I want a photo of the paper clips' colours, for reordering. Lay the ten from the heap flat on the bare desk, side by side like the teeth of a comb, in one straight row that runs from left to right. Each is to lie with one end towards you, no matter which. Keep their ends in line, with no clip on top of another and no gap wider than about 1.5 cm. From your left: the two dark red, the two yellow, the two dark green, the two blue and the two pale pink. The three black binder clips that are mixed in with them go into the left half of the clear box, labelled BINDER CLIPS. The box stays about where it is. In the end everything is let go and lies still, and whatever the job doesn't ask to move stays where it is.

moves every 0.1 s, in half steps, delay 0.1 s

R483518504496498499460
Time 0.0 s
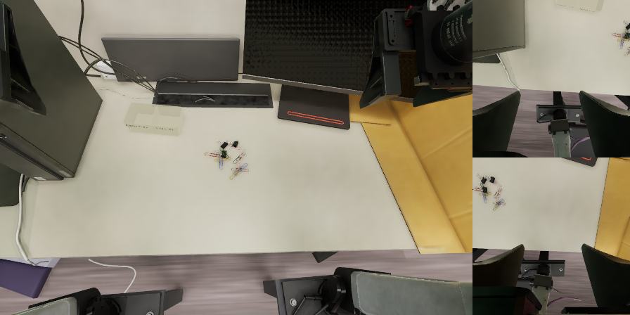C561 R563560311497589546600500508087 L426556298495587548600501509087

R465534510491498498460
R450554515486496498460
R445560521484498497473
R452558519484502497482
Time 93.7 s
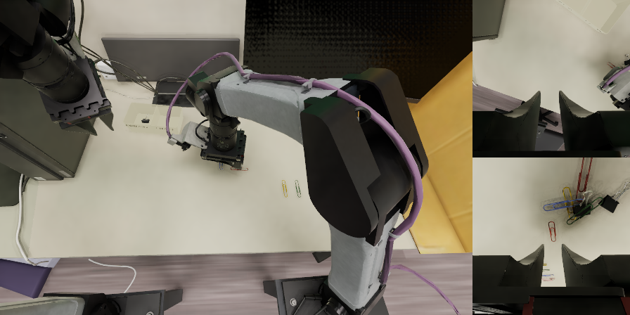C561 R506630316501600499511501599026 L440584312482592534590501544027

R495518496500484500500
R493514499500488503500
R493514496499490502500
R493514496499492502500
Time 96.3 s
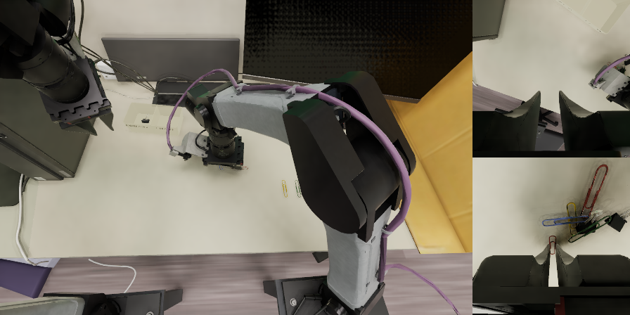C561 R507635316504600499506500600008 L440584312482592534590501544027

R482430511506520500500
R484430510507534504500
R490436502509544505500
R502442494508550507500
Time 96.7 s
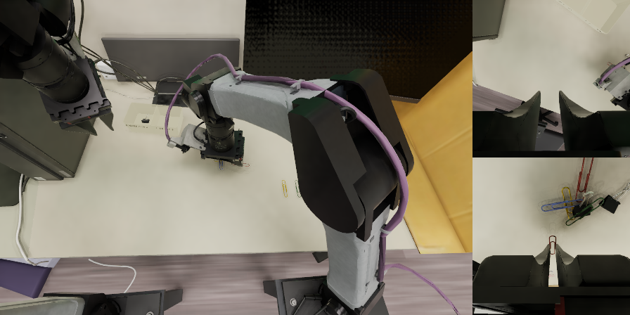C561 R507628316507600499518500598008 L440584312482592534590501544027

R512442492509554508500
R519440490511556509500
R529442488511558509500
R538452480509560508500
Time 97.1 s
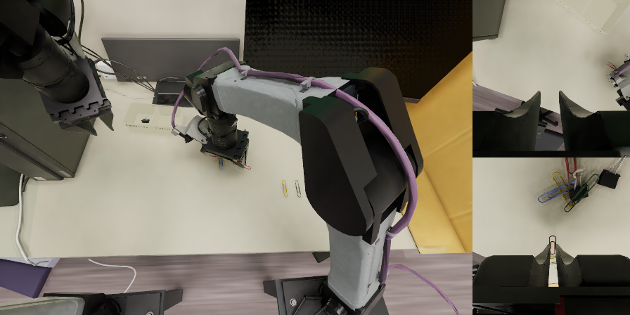C561 R510624314507600500542497590008 L440584312482592534590501544027

R541462474506558505500
R539466473506558505500
R538468477508558507500
R535470480509558508500
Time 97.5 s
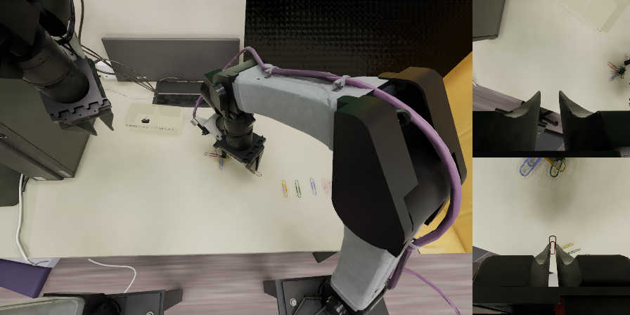C561 R517623308508600497566497575008 L440584312482592534590501544027

R534472482511558509500
R533476483511558509500
R531478482509558508500
R528486482509558508500
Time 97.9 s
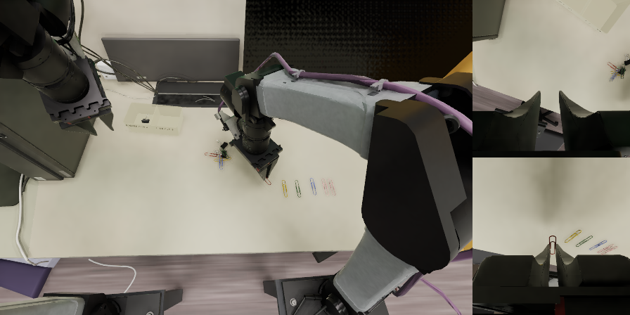C561 R524623304508600497584495553008 L440584312482592534590501544027

R527494484509556508500
R520504488508556509500
R512510492507558511500
R503516497505556512500
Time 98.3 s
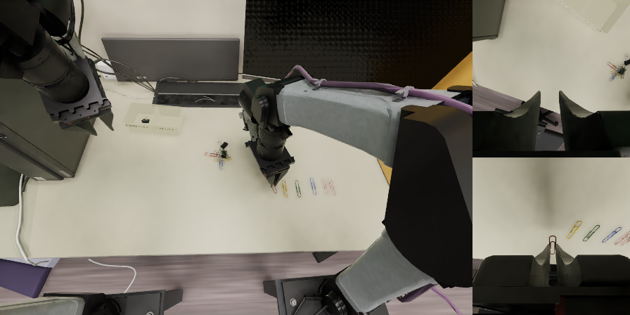C561 R529628302507600497596494528008 L440584312482592534590501544027

R497516497504552514500
R492506501505540512500
R492504501504526511500
R489502504502514510500
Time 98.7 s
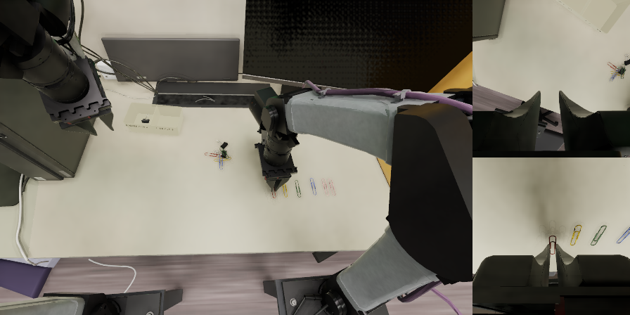C561 R530632301505600498600495507008 L440584312482592534590501544027

R492504503502508510500
R493506502502506507500
R496508499500504506500
R497510500499504504500
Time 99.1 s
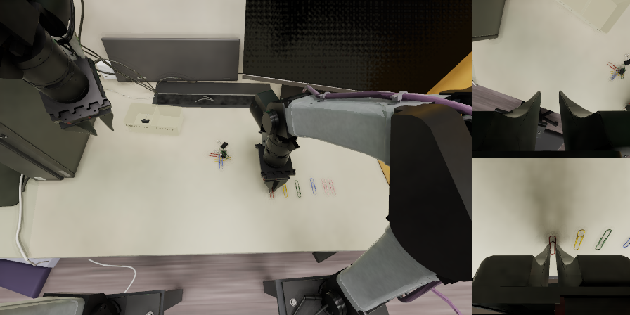C561 R529634301503600499600497505008 L440584312482592534590501544027

R494512500498502506500
R496506499498502506500
R496506499498502506500
R496506499498502506500
R497506500
R497506500
R497506500
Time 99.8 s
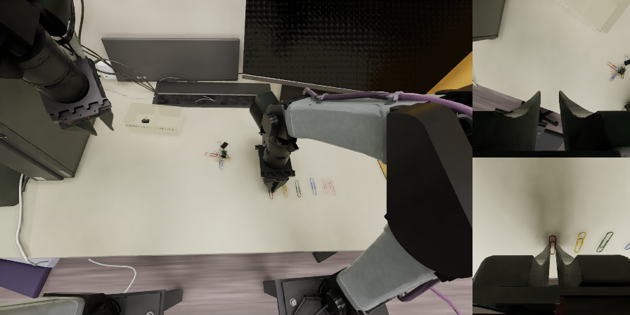C561 R529635301503600499600497504008 L440584312482592534590501544027

R496506499
R496506499
R496506499499502504508
R496506499499502504508
R496506499499502504506
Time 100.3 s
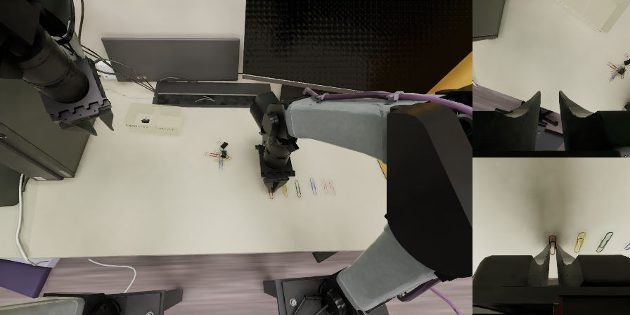C561 R530635301504600499600496504014 L440584312482592534590501544027

R493506499498502506500
R493506499498500506500
R493506499498500506500
R490484502498502509500
R488464508497502510500
R484430513497490513507
R476400525500480516507
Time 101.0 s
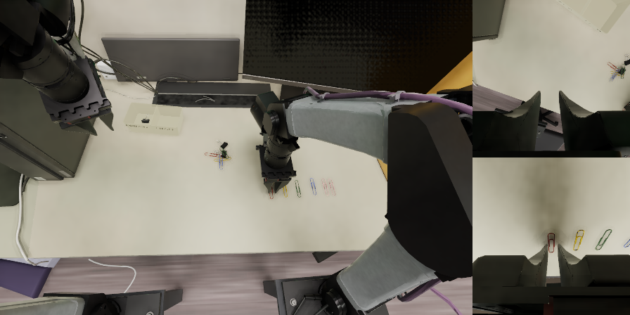C561 R530632300504600495600496504017 L440584312482592534590501544027

R454408548505472515500
R434424562510468516500
R431446559508468512500
R424470548502466510500
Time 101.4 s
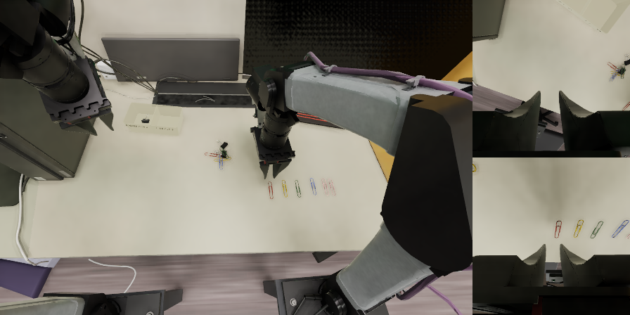C561 R523622308501600497599500516021 L440584312482592534590501544027

R421478549501466508500
R422480551502466510500
R419482552503466508500
R423482550503468505500
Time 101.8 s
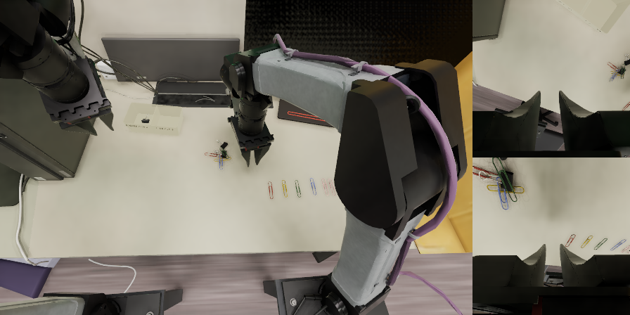C561 R512622316501600496595500530021 L440584312482592534590501544027

R428484544505470504500
R442492537505472504500
R453498531505476504500
R462500526504480501500
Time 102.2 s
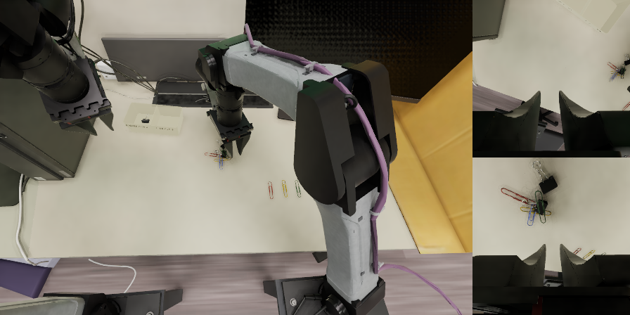C561 R503623322501600497591501541021 L440584312482592534590501544027

R470498519504482501500
R478492513504486501500
R485492508503488503500
R488494508505492504500
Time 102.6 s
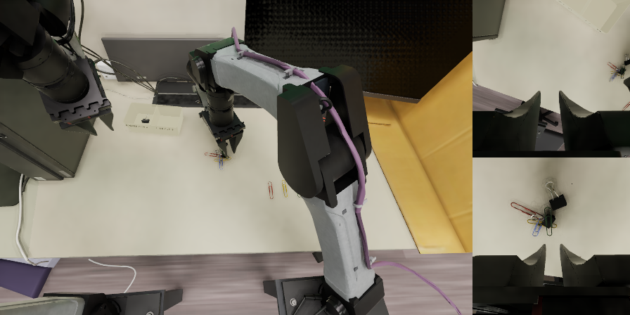C561 R500626324502600497589499546021 L440584312482592534590501544027

R490498505503492503500
R492502503503492503500
R492508501500494503500
R494510498500494503500
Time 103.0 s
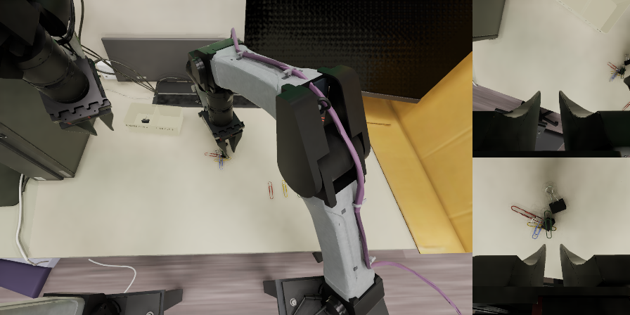C561 R500627325502600499589499546021 L440584312482592534590501544027

R494506495499494502500
R494500495499494502500
R494496498499494502500
R494496498499494502500
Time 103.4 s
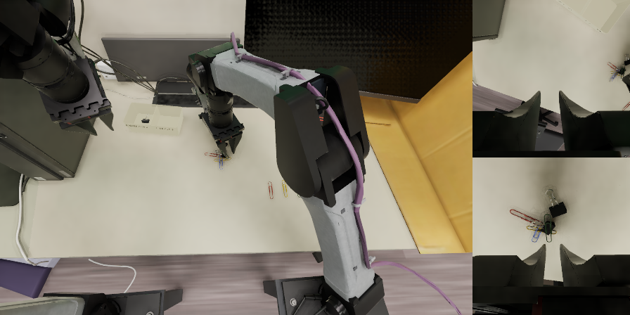C561 R500628325502600499589499546021 L440584312482592534590501544027

R494496498499494502500
R494492498500494503500
R494492498500494503500
R494492498500494503500
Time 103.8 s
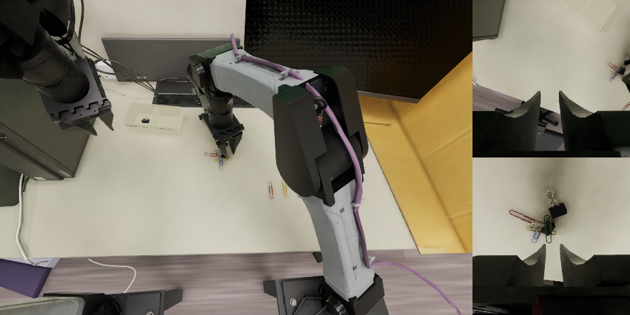C561 R500629325502600498589499546021 L440584312482592534590501544027

R494492498500494503500
R493492496
R494492498
R494492498
R494492498
R494492498
R494492498
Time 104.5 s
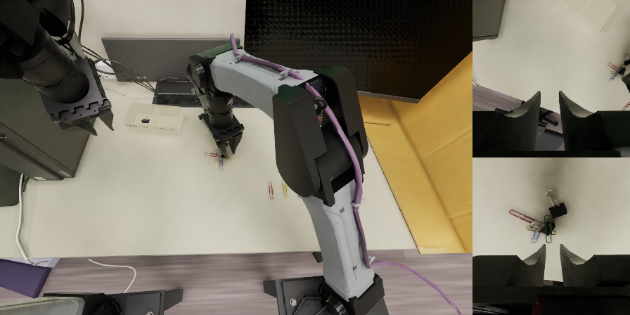C561 R500629325502600498588499547021 L440584312482592534590501544027

R494492498
R494492498
R496492499
R496492499
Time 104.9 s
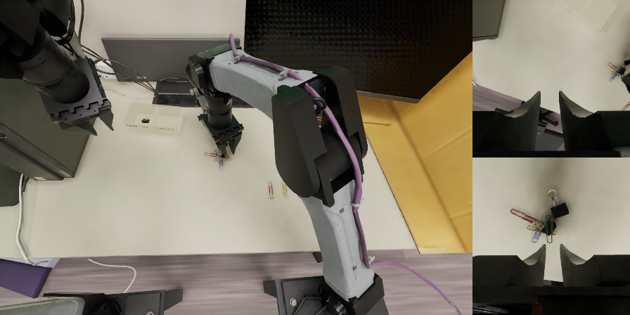C561 R500629325502600498587499549021 L440584312482592534590501544027

R497492500
R497492500
R497492500
R497492500
R499492502
R499492502
R497498497
R494504495
R494508492
R494508492
R497508495
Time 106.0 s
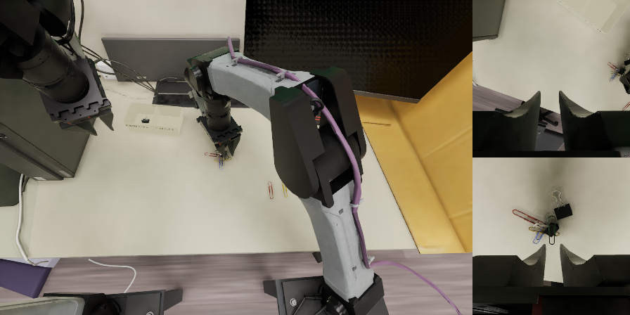C561 R499630324502600498587499550021 L440584312482592534590501544027

R498510499
R498506499
hold
hold
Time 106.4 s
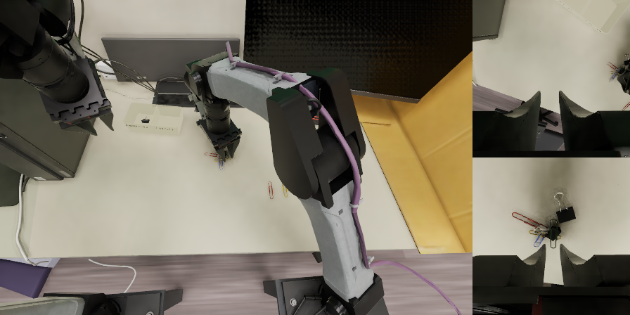C561 R499632323502600498587499550021 L440584312482592534590501544027

hold
hold
R499496502
R499494502
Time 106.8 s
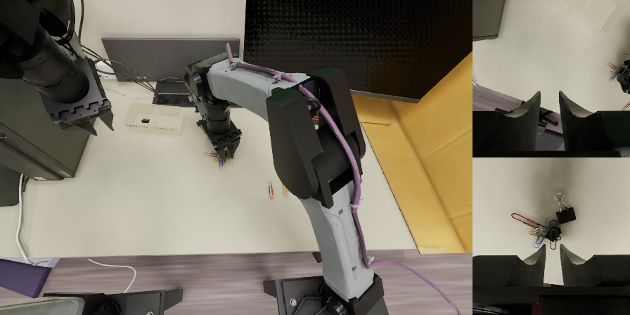C561 R499632323502600498587499550021 L440584312482592534590501544027

R499494502
R499494502
R499494502
R499492502
R499492502
R499492502
R499492502
R499492502
R499492502
R499492502
R499492502
R499494502
R499496502
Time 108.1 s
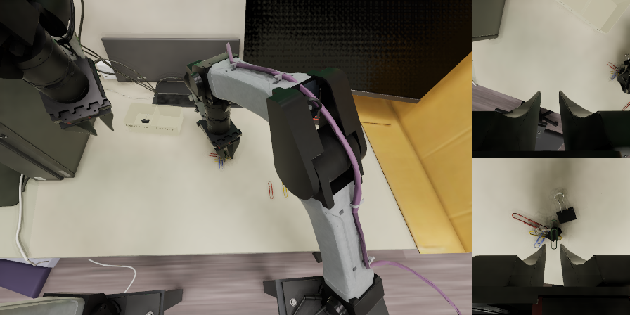C561 R499632323502600498587499549021 L440584312482592534590501544027

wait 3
R502502501
R500506500
R502506501
R501504498
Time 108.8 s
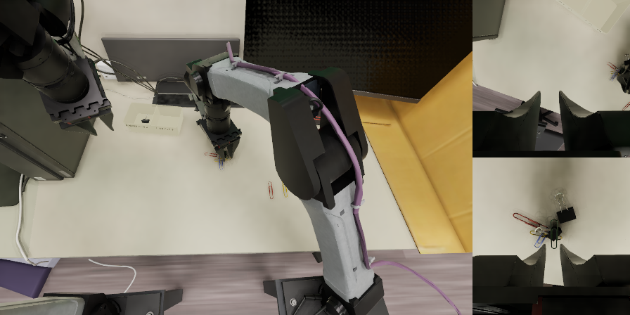C561 R499632323501600499587499549021 L440584312482592534590501544027

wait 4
R502502501
R502504501
hold
hold
hold
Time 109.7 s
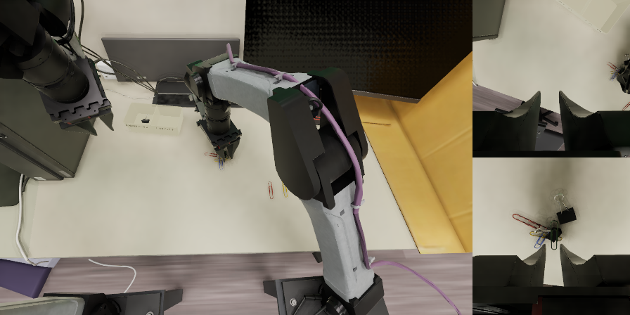C561 R499632323501600499587499549021 L440584312482592534590501544027

hold
R502502501500500500485
R500502500500500500485
R500502500500500500492
hold
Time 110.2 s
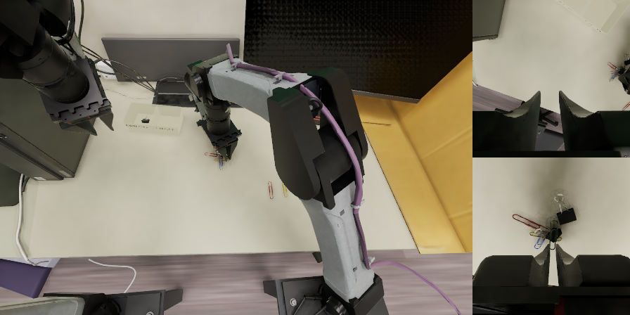C561 R499632323501600499587499549008 L440584312482592534590501544027

hold
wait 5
R499478504500500497500
R495456509501500496500
R512430505505504494500
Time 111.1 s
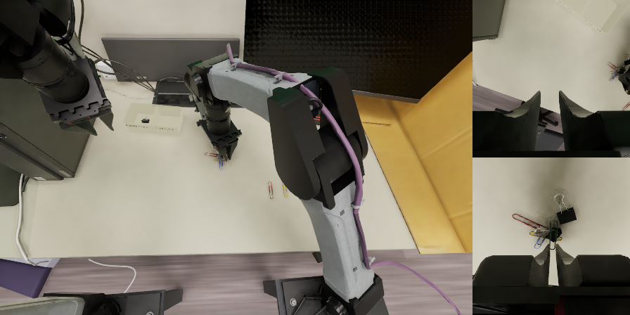C561 R499630322503600497587499549008 L440584312482592534590501544027

R528420501510510495500
R556438484507516495500
R574456479508518497500
R592480473504520495500
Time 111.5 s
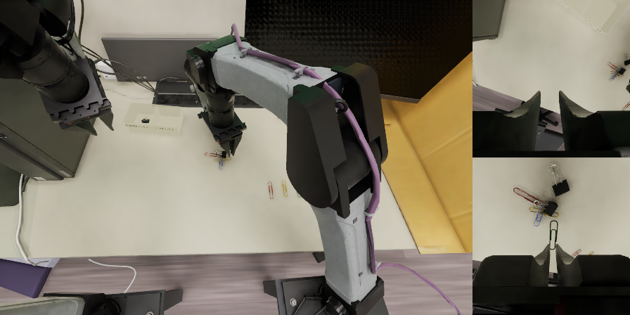C561 R504620319502600500589498545008 L440584312482592534590501544027

R569496488502516494500
R568498485500514494500
R569500480501514496500
R586496473501518496500
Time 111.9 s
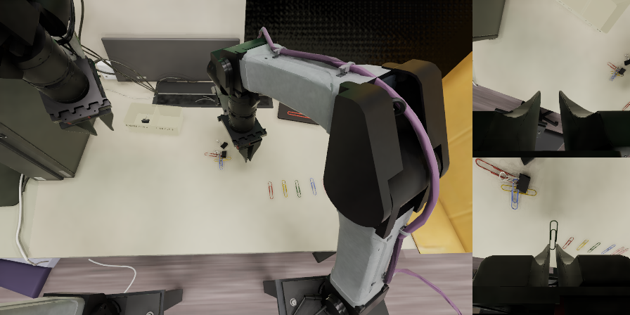C561 R515620314503600499593497538008 L440584312482592534590501544027

R564492487503514497500
R564494487503512497500
R571500482503512497500
R587500472500516497500
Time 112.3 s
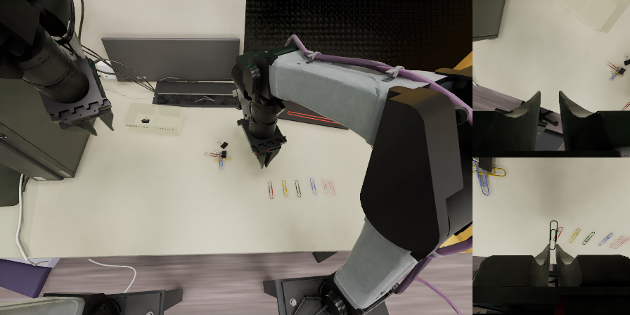C561 R525620310503600499596497529008 L440584312482592534590501544027

R563496485501510496500
R561496484501508496500
R568500479500508497500
R588500470500512497500
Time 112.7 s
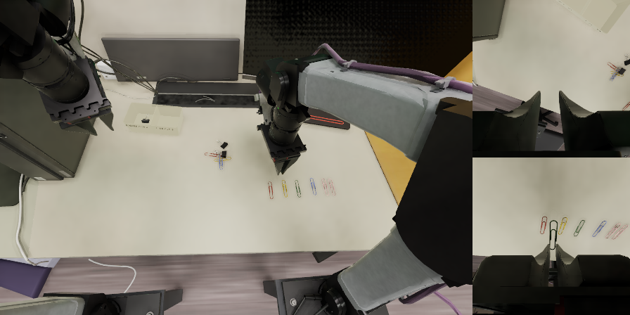C561 R535619306503600499598497521008 L440584312482592534590501544027

R564498484500506497500
R562504482501504498500
R568516476497506500500
R579518470496510502500
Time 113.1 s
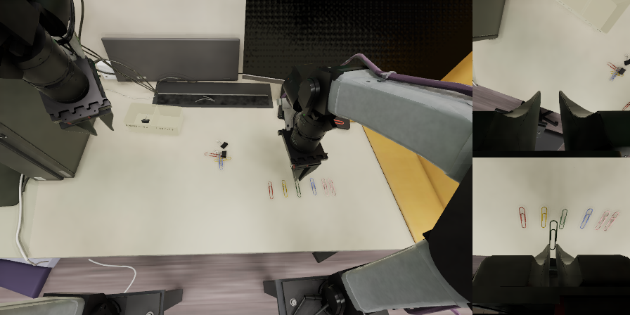C561 R546620302503600499599497514008 L440584312482592534590501544027

R555530482497508503500
R532538490499504504500
R518542492497502503500
R513538490495502503500
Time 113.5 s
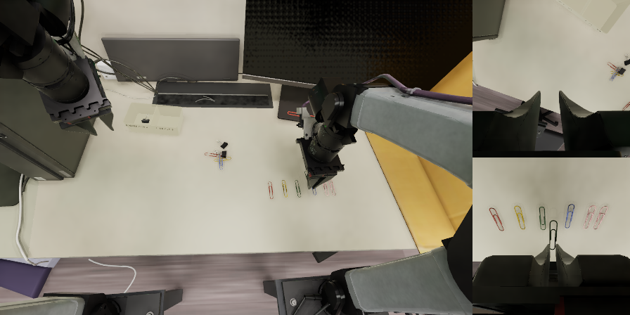C561 R553625300502600501600498508008 L440584312482592534590501544027

R511526493493502502500
R508526494493500502500
R507528495494498500500
R507532492492498501500
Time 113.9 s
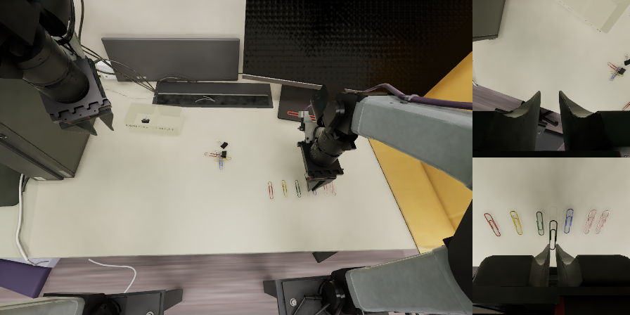C561 R553628300501600503600499506008 L440584312482592534590501544027

R508532491490498499500
R508532491490498499500
R509532492492498501500
R508526494492498501500
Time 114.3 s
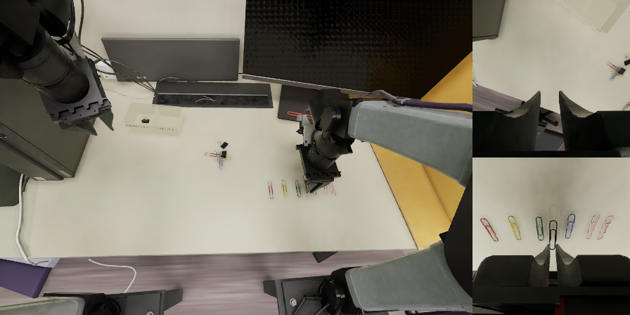C561 R553631300500600502600499507008 L440584312482592534590501544027

R507520492492498501500
R507516492493498499500
R508514494493498499500
R508514494493498499500
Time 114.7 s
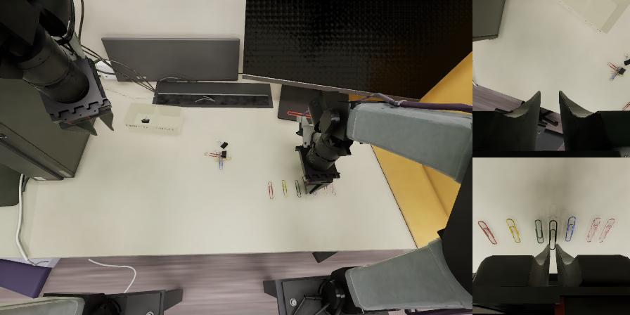C561 R553632299500600502600500506008 L440584312482592534590501544027

R507512495493498499500
R507512495493498499500
R508512494493498499500
R508512494493498499500
R507512495493498499500
R507512495493498499500
R508512494493498499500
R507512495493498499500
R507512495493498499500
R507512495493498499500
R507512495493498499500
R507512495493498499500
R507510495493498499500
R506506500
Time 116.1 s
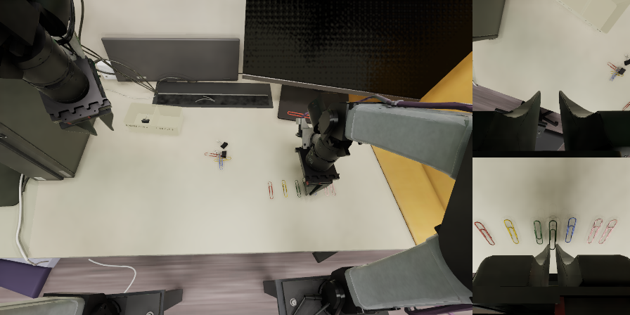C561 R554633299500600499600500507008 L440584312482592534590501544027

R504500501
hold
hold
hold
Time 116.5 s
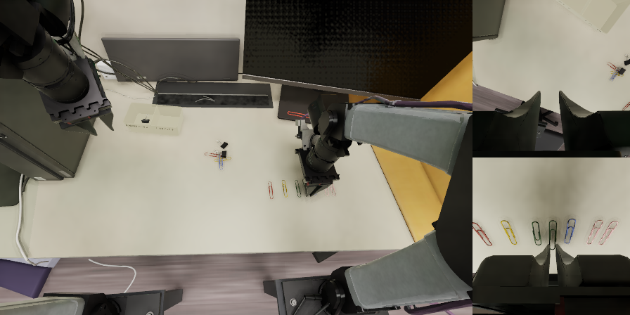C561 R554634298500600499600500508008 L440584312482592534590501544027

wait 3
R500498506500502500506 L517506504497516500505
R500498506503502500506 L535514509496532499505
R499478510503500500505 L549520513491546498500
R498458511 L557528517489552498500
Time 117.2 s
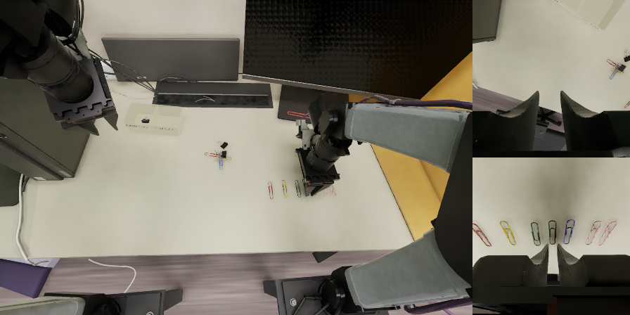C561 R554633298501600497600500507013 L443584312486592536594501535031

R498432517 L557532517487554500500
R499414520507500501500 L555526518490554502500
R498424517510500501500 L542516515494542500500
R503420518513500500500 L538514517496540502500
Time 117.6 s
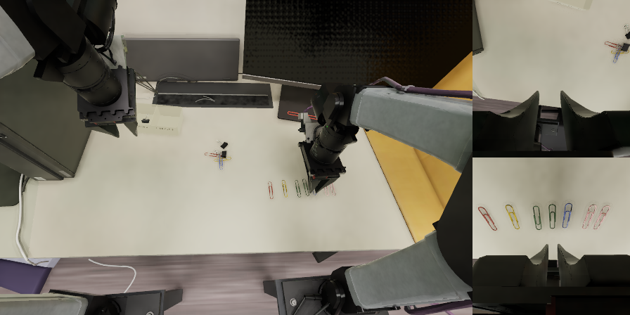C561 R554623299501600494600500507013 L451589313493595531599504512031

R509416508510500501500 L538512520496540502500
R512416508511500499500 L541512522496538502500
R536434501513500500500 L546512523496542502500
R557452488513500500500 L549514523496546502500
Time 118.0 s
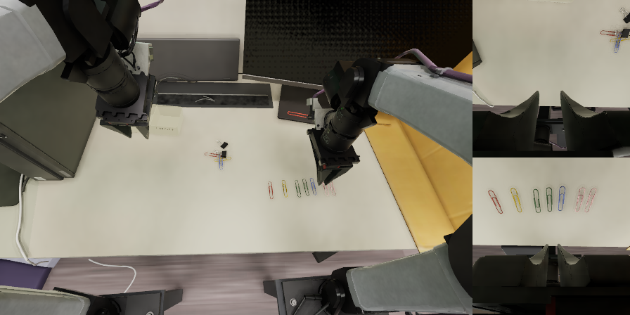C561 R557612299500600495600500506013 L455592314496596529600506495031

R553470485508498499500 L541510520497540500500
R547490479508494499500 L546512521496542502500
R546512471506492500500 L550514524496546502500
R544524461503494500500 L559518524495554503500
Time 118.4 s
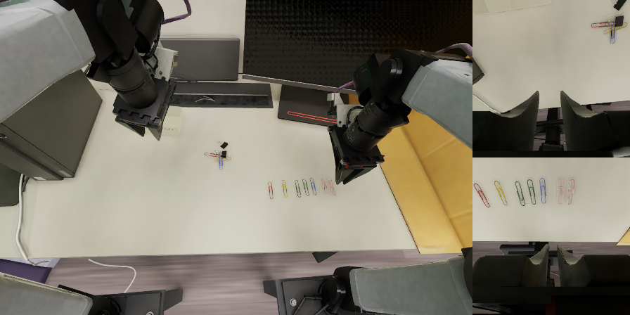C561 R566610296500600497600500504013 L462594316499596527596508475031

R534530466503494500500 L558522521493556502500
R517518477503494500500 L558522521493556502500
R506508487504494498500 L558520521492556503500
R500500494506496500500 L561522521492558503500
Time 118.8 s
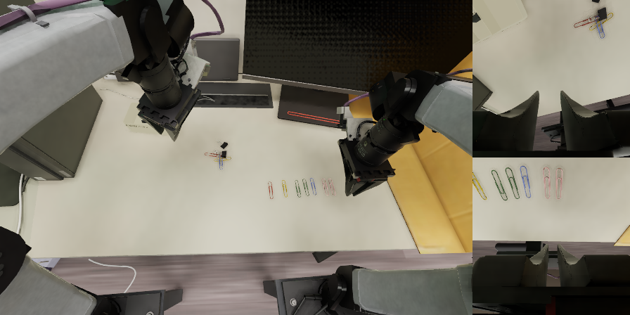C561 R571614292500600496600501506013 L470597319502597523586509450031

R500498494506498500500 L561522518490558502500
R500500494 L559524517490558502500
R498500496 L558522515490558502500
R497500495 L559524514489558504500
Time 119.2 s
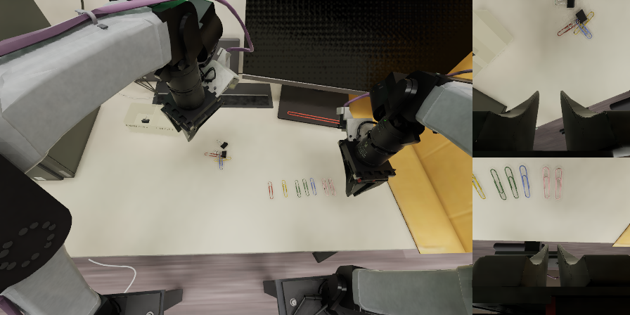C561 R571614292500600496600501507013 L478601322505598517569509429031

R497498495 L561526515489558504500
R498498496 L559530517490558502500
R498498496 L558532515490558502500
R498500496 L555534513489558501500
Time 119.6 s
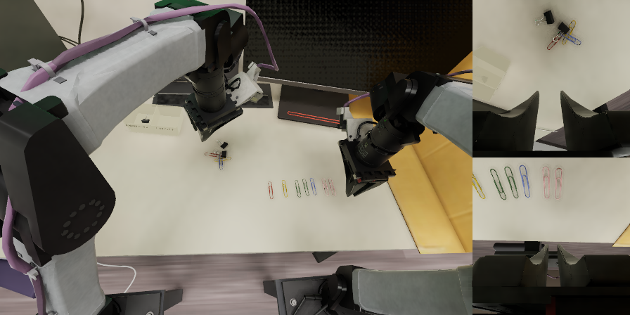C561 R571614292500600496600501507013 L486605324505599511547507412031

R498500496 L556536514489560501500
R497500495 L555540513489560501500
R497498495 L553544511489558501500
R497498495 L546550508489558504500
